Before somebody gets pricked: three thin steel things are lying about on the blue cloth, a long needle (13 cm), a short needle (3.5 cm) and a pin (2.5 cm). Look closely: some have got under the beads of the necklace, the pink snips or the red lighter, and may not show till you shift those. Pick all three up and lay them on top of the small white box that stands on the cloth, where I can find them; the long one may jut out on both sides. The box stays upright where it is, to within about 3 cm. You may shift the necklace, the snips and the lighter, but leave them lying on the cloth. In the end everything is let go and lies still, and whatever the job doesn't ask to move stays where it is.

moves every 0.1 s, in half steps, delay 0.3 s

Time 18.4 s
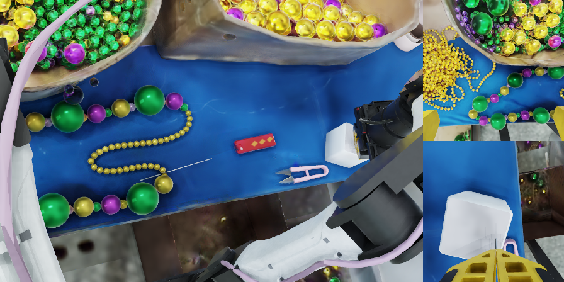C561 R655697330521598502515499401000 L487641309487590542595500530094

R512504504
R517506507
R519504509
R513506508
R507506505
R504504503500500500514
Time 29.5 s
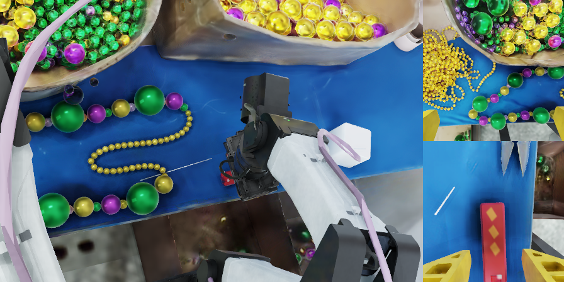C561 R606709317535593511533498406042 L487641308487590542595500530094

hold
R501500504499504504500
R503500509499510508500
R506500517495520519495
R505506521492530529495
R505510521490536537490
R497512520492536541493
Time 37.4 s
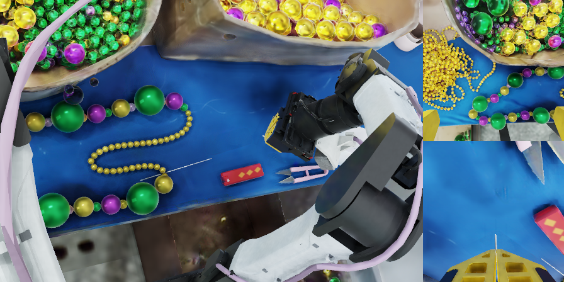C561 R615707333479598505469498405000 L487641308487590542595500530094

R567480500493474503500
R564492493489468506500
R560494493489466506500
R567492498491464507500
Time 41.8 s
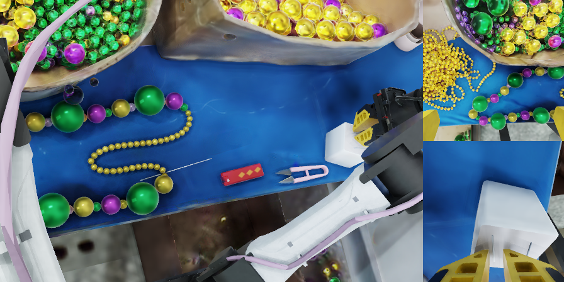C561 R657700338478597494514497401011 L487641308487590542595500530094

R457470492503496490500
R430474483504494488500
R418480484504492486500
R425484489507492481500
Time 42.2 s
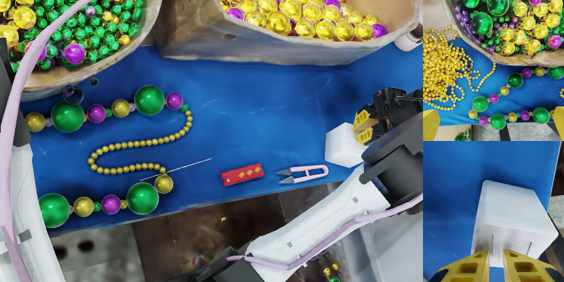C561 R654700337478597495515498401010 L487641308487590542595500530094

R433490490509494479500
R435494490509496477500
R435498490509496477500
R460494498507498481500
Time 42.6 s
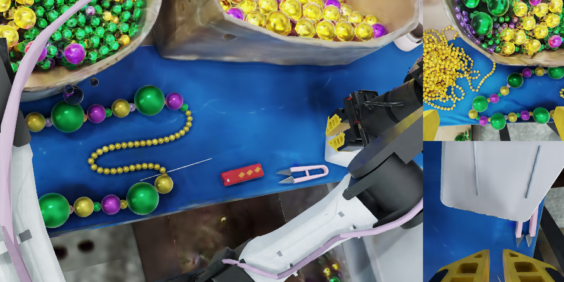C561 R638699332482598493522497402010 L487641308487590542595500530094

R462494500507500481500
R456500497507500481500
R434504484507498481500
R451496493507498483500
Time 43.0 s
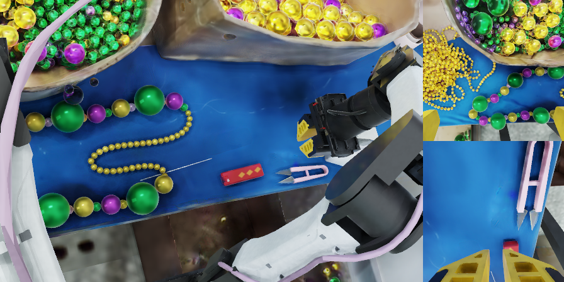C561 R627700330488599495526499403010 L487641308487590542595500530094

R456494495509500483500
R454500495509502481500
R435508486507498483500
R453500493506500485500
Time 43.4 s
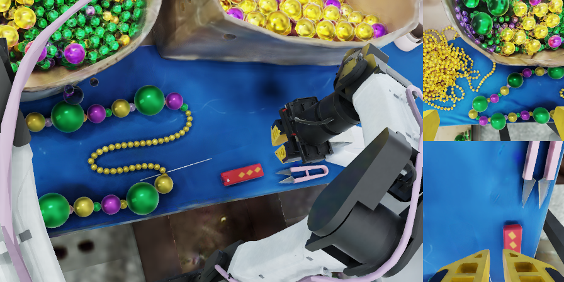C561 R616702327494600497530499405010 L487641308487590542595500530094

R456498495509502483500
R453502493509504483500
R434506484507500483500
R453500493506504485500
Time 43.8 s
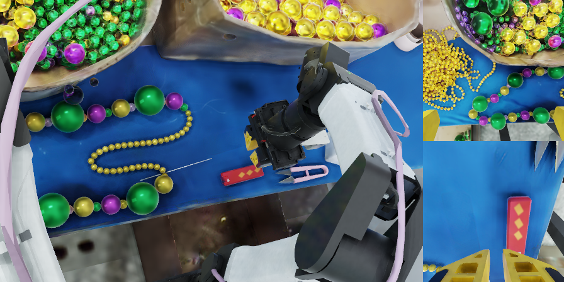C561 R605704324499600498534498406010 L487641308487590542595500530094

R454502495508506485500
R453504493509506483500
R443506487509502483500
R453502493510504485500
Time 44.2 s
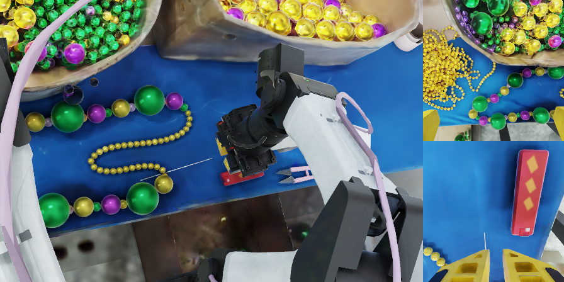C561 R594706321505600500538498408010 L487641308487590542595500530094

R468500497510508487500
R476500500510510487500
R480500501508508489500
R484500502508508489500
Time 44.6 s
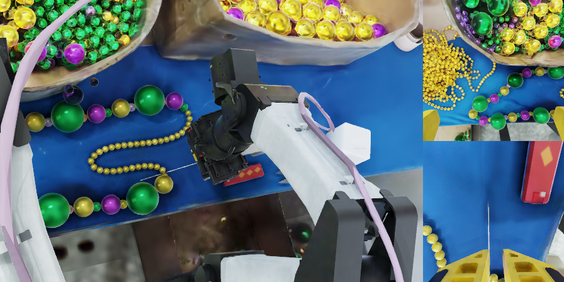C561 R584709318509600501543497410010 L487641308487590542595500530094

R490500501507508491500
R492500501505506491500
R498498502503506492500
R499502504503504492500
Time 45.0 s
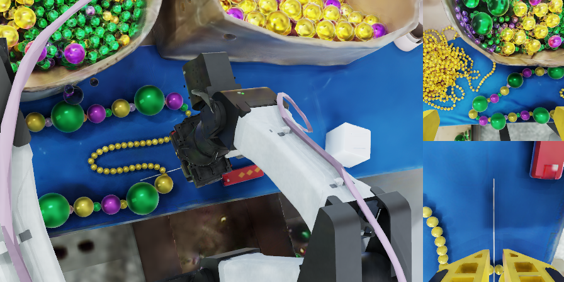C561 R579710317512599504542498409010 L487641308487590542595500530094

R502508502503504492500
R502512502503504492500
R504508503503504492500
R505502505503504492500
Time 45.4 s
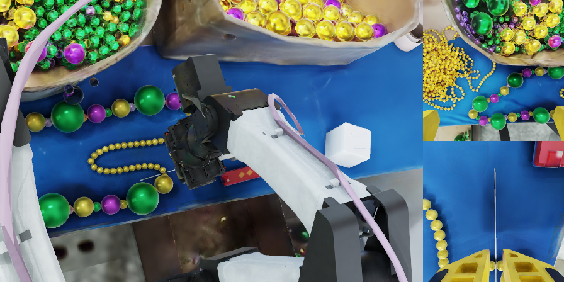C561 R578711317513599505542499409010 L487641308487590542595500530094

R507498507503502492500
R507498505501502492500
R508498503501502492500
R508498503501502494500
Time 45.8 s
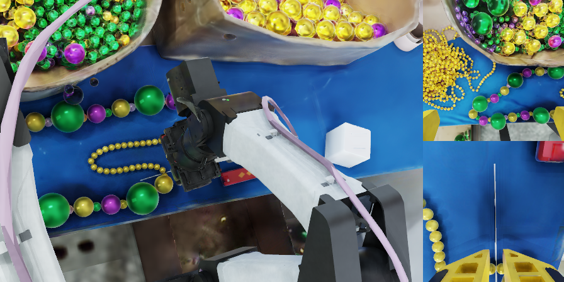C561 R577712316513599505541500409010 L487641308487590542595500530094

R506496503
R504496503
R502498502
hold
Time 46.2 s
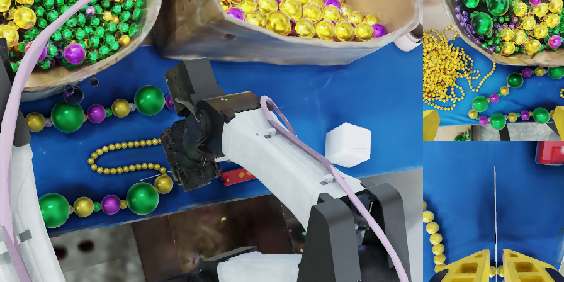C561 R578712317515599506541499409010 L487641308487590542595500530094

hold
hold
hold
R501500504
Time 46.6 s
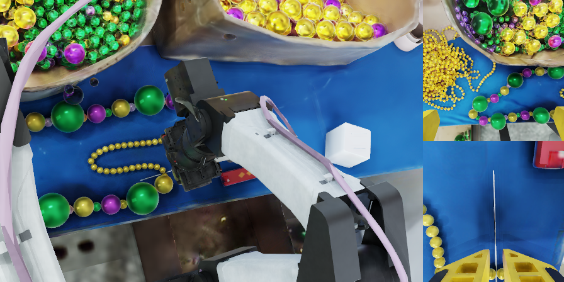C561 R578712317516599506540499408010 L487641308487590542595500530094

R505504505
R506512503
R505518505
R503524505
R504528501
R505524497
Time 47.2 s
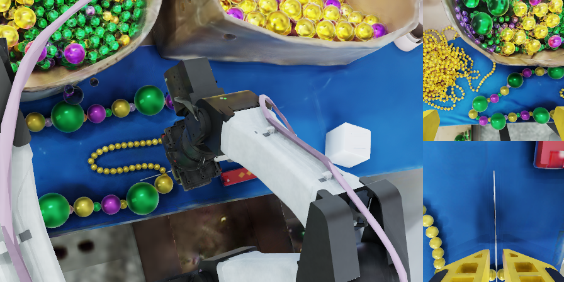C561 R578713317516599505540499408010 L487641308487590542595500530094

R504516499
R504510501
R504510499
R505510497
